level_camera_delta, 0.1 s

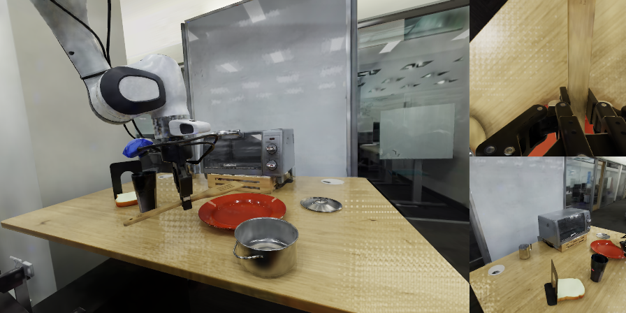R -137 173 473, 5 100 3, -42 -1 91, 21. Camera 250, -1 13 99, 100 7 0

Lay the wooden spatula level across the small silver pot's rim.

R500500500500500500479
